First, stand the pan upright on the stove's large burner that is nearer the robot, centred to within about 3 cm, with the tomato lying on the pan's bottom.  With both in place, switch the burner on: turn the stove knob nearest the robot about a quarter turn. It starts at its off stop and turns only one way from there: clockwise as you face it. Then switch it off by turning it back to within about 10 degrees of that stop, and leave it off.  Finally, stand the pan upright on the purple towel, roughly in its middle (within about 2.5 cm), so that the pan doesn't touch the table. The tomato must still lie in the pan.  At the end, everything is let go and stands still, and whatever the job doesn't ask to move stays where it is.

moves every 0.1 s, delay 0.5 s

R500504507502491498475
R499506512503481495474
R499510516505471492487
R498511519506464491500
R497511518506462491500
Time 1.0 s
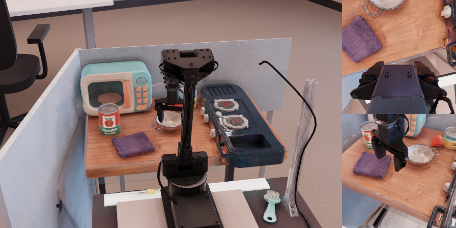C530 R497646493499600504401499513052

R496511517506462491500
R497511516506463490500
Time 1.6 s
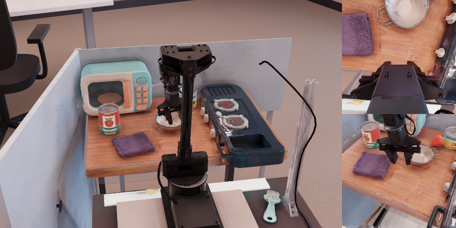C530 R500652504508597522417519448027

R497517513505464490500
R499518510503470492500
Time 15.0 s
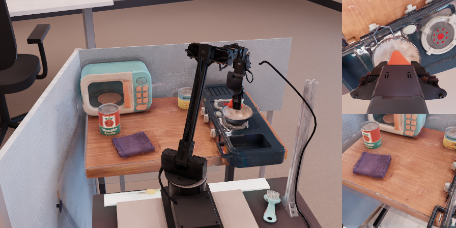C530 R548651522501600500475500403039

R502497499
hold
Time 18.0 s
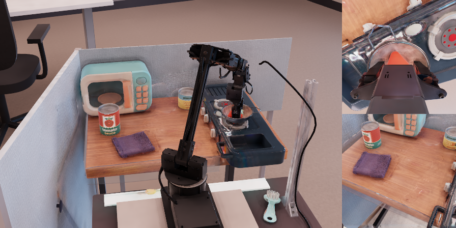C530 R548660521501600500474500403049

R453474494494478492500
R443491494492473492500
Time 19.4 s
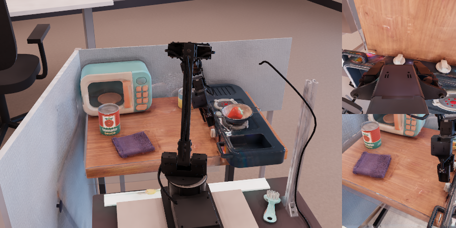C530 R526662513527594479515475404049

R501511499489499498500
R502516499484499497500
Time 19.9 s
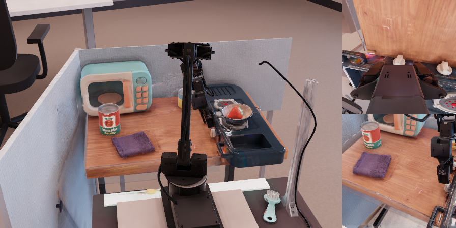C530 R527664513528593475515470406049

R500505499486498498493
R499504500492498499500
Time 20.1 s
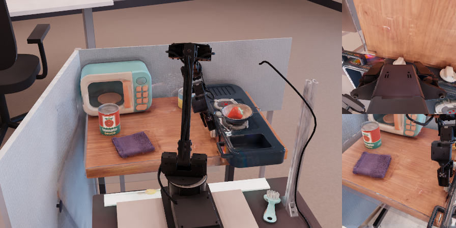C530 R528666512529590467513462408049

R500501500495499500481
R499500500496499500481
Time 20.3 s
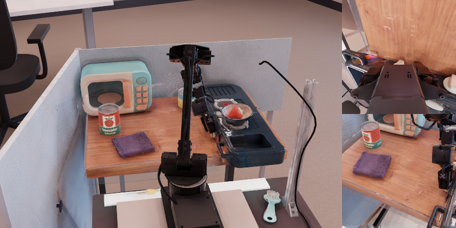C530 R528669512530584455512450414041

R498500502498498501490
R499501501499498501490
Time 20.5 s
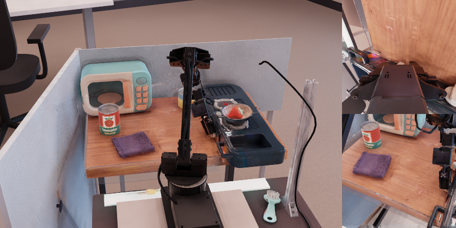C530 R528670511532578446511440421034

R500500501500498501490
hold
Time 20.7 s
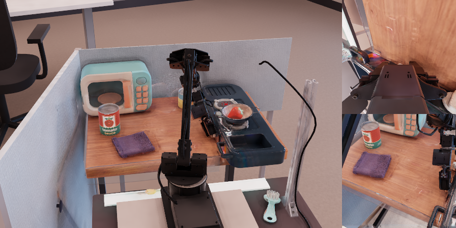C530 R528669511533575443511437423026

hold
hold
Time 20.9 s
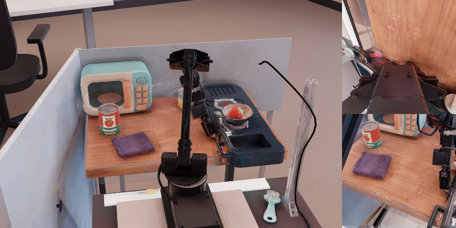C530 R528669511533575443511437423026

R501501499508499502490
R502501497517499503490
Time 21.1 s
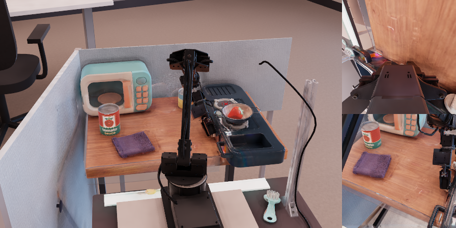C530 R528669511533576444511438422026

R501499497525500505490
R500498499529501506490
R501497499530501506490
R501498498529502506490
R501497498529502506490
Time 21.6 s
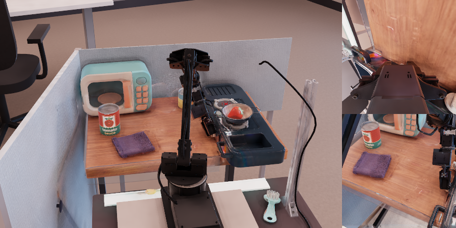C530 R528670511533581452513445417026

R501497498529502506490
R503498498529502506490
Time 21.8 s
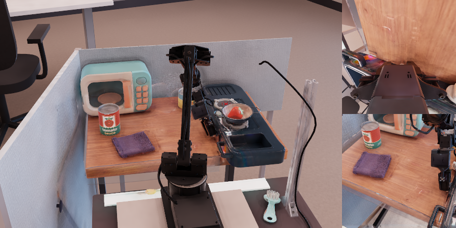C530 R528670512530592475516469406026

R503497497529502506490
R503498496528503506490
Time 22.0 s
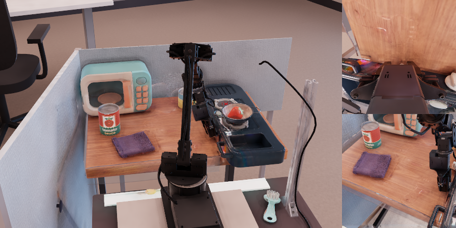C530 R528670512526596495517490402026

R503498496528503506490
R502499496527502506490
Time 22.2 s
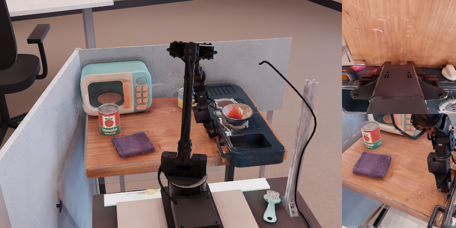C530 R528671512522596516517513402026

R503501496525502504490
R503501496518502504490
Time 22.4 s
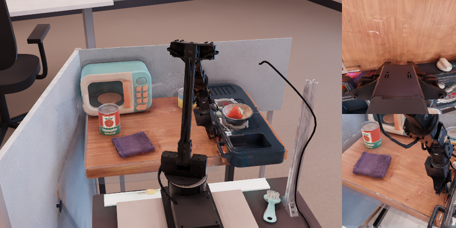C530 R528671513518591537516534408026

R503501497512502503490
R501501497505502502490
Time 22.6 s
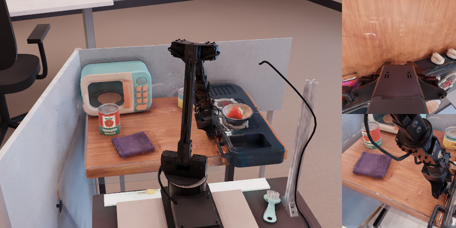C530 R528671513515584551515549414026

R501501497
R501500498
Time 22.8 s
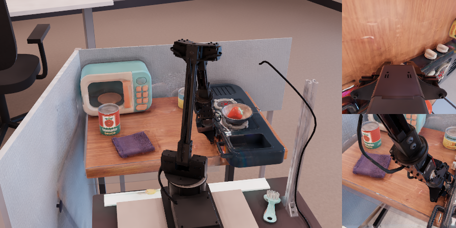C530 R528671513513571569513568428026

R501500498
R501499498
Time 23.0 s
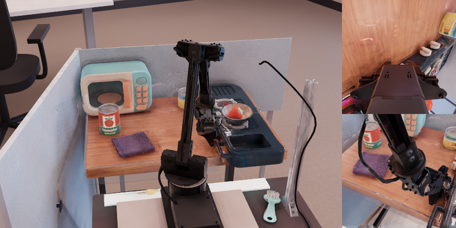C530 R528671513512566574512573433026

R502500498
R501500498
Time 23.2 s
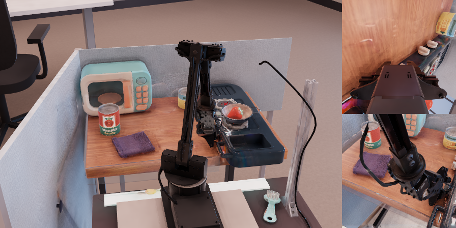C530 R528671513512565575512574434026

hold
R499498502493500499490
R499497506485500497490
R498495507478500496490
R498497504474501495490
R498499503474501495490
R498501502474502494490
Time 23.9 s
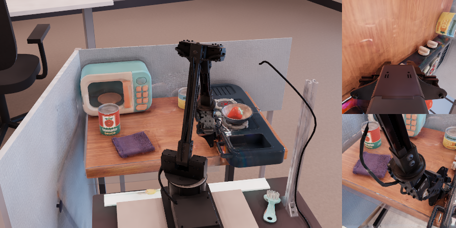C530 R528671513513568572512571431026

R497502502472501495490
R497501503472500496490
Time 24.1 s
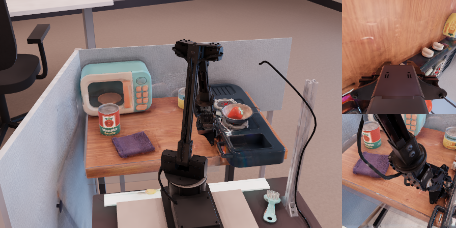C530 R528671513515583554515552416026

R497502503472501496490
R497502503472501495490
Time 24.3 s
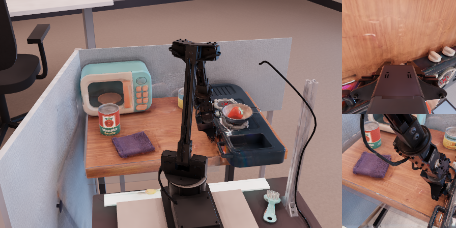C530 R528671512518590541517538409026

R498502503472501495490
R499502504473502495490
